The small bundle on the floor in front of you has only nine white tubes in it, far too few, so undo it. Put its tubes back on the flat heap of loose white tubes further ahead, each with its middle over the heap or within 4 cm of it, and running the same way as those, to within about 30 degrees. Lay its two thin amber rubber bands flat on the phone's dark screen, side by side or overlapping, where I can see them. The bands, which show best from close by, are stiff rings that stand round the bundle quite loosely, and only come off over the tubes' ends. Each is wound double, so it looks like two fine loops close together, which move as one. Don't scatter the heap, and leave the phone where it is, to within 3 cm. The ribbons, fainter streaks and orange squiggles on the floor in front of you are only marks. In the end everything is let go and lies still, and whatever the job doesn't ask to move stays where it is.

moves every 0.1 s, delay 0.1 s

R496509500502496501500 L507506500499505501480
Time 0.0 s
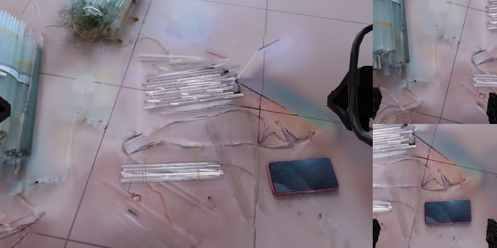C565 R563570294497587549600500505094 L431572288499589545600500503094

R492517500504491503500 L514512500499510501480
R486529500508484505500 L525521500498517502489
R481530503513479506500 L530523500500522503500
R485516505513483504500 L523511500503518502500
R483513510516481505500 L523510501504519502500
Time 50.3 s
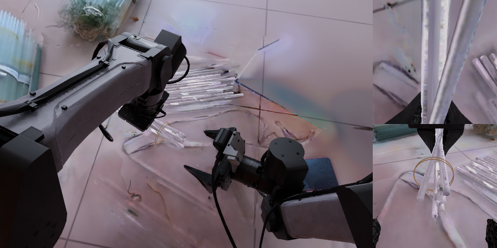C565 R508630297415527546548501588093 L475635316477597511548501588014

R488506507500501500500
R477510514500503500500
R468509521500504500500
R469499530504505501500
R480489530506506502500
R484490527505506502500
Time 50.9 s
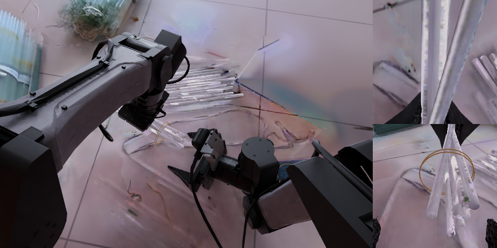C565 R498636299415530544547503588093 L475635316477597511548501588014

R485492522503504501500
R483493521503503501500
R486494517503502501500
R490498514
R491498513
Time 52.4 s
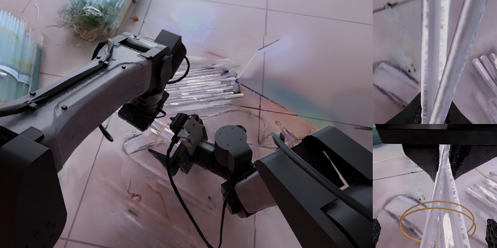C565 R487634307416526548550500587093 L475635316477597511548501588014

R498500507
R498500505
R499501503
R500502501
hold
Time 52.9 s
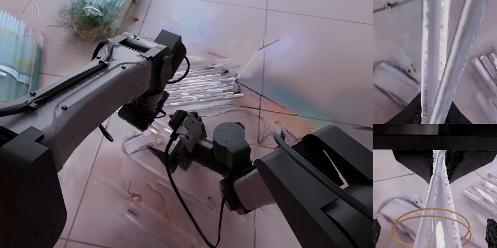C565 R487634309417527548550500587093 L475635316477597511548501588014

hold
hold
hold
R500499500500500500460
R500499500500500500460
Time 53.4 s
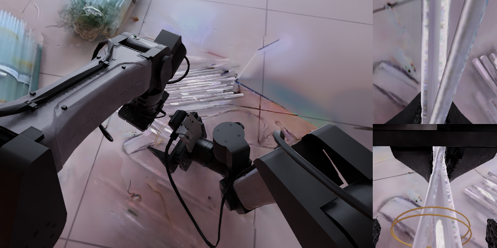C565 R487634309417527548550501587084 L475635316477597511548501588014

R500499500500500500481
R500499500500500500494
R500499500500500500493
R500499500500500500493
R500496501500500500504
R501493502
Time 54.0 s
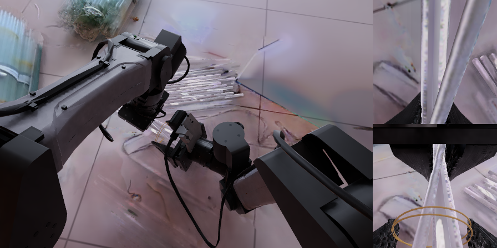C565 R487635309417528548550501587061 L475635316477597511548501588014

R501492502501500500490
R501491501
R500489502503500501504
R500488502503500502500
R500487502503500502500
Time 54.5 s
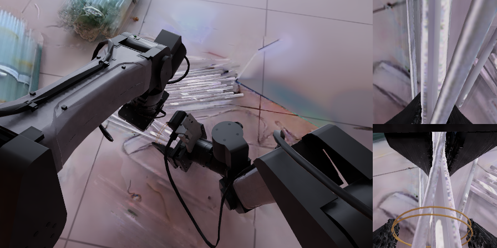C565 R487636308417530547550503586061 L475635316477597511548501588014

R500487502503500502500
R500489502503500501500
R501493501
R501498501
hold
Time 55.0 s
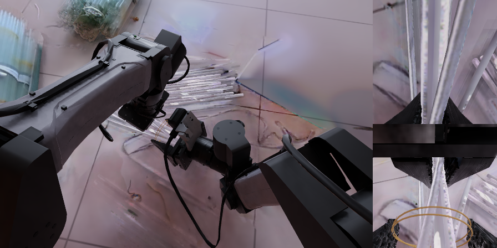C565 R487633309417527548550501586061 L475634316478597511548501588014

hold
L492500502500497500500
L484500504500495500500
L474500506500492500500
L468500507500490500500
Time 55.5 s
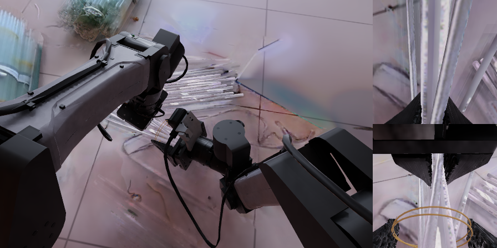C565 R487633309417528548550501586061 L473634317477597511546501589014

L474500506500492500500
L479500504500494500500
L483500503500495500500
L484500502500495500500
L483500502500495500500
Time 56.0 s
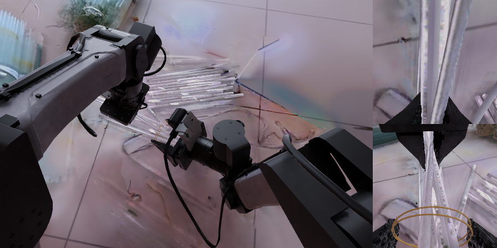C565 R487633309417528548550501586061 L463634319476597508538501593014

L487500502500496500500
L489500501500496500500
L490500501500497500500
L489500501500496500500
L488500501500496500500
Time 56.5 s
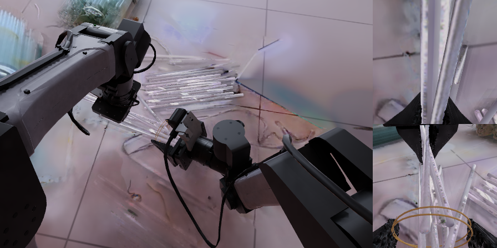C565 R487633309417528548550501586061 L459634320476597507534501594014

L490500501500497500500
L493500501
L496500500
L497500500
L497500500
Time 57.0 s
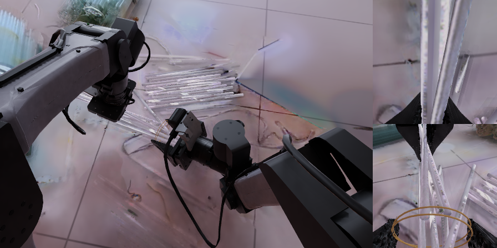C565 R487633309417528548550501586061 L457634320476597507532501595014

L497500500
L497500500
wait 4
L499500501499503501500
L498499502499507501500
L496498504499513501500
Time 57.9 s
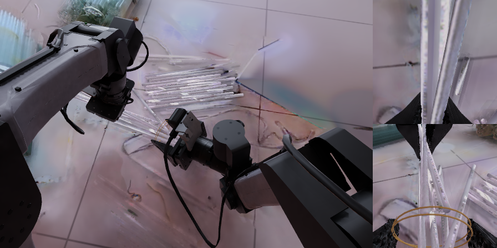C565 R487633309417528548550501587061 L456634320476597507532501595014

L495497506498517502500
L493496509498522502500
L493495511498526503500
L493494513499529503500
L493493513499531503500
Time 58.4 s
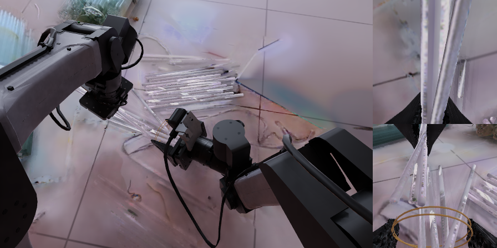C565 R487633309417528548550501587061 L454634322476597509551505586014

R497500496 L494493514499531503500
R495501492499501499500 L495494513498532503500
R494501489 L500496513498532503500
R492502486498502498500 L505496514499532502500
R495505483497503498500 L513495515500532502500
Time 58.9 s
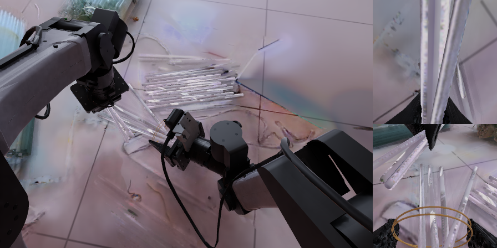C565 R485632308417527548550500587061 L451632324477596513578510562014

R499510482496504497500 L518495515501532502500
R504514481495505497500 L523495516501532502500
R506514483496506498500 L527495516502532502500
R508511484496506499490 L531495516502533501500
R508508485498506501504 L531495517502533501500
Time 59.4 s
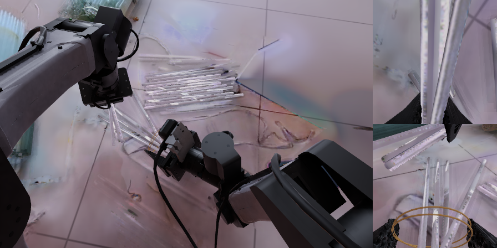C565 R484635303419532550552499585061 L455631327479596518594515531014

R508506486499506501500 L530494518502532501500
R507505486499506502500 L531494520503532501500
R506504489499504502500 L534494522504532501500
R505503493499503502500 L538494525505532500500
R504504495499503501500 L540496525505532500500
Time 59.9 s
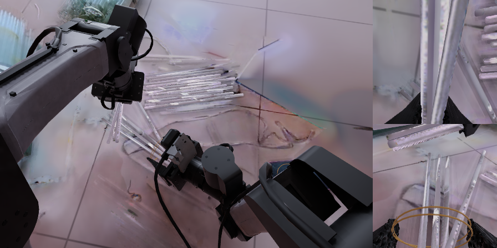C565 R485637299422532553556499583061 L463630329484596524598518495014

R504505494498502501500 L542499526504532500500
R503506494497502501500 L542503525503532501500
R503507493497501501500 L542507525503532501500
R502506494 L542512523502532502500
R502506496 L543513522501532502500
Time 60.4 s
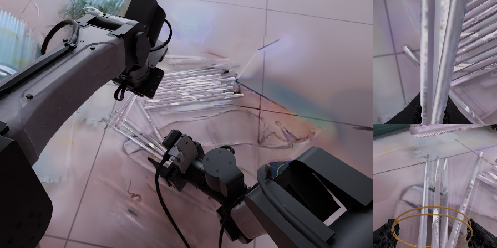C565 R486636299422532555557499582061 L475627335491594532590521462014

R501504498 L544512523502532501500
R500502499 L544511522502533500500
L542512520503533500500
L542513521503533500500
R500501499500500499490 L542514520503533499500
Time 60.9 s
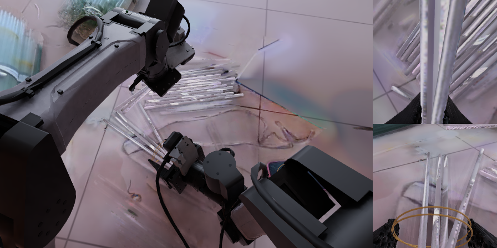C565 R486637298423532554558501582061 L486627339500594534570525433014

L544514521504533499500
R501501500500500499504 L544515520504533499500
L544514519504533499500
L543515518503531498500
L540515515503529498500
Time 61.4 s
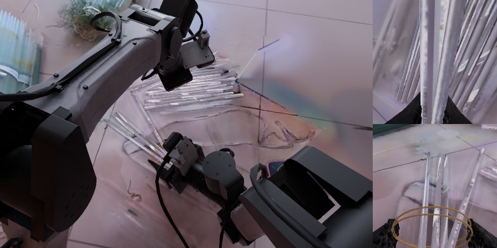C565 R486637298423532555558501582061 L496628345511593536542528414014

L534519511501525499500
L530524506499522499500
L524528503497516499500
L519531499495511500500
L516531497494508500500
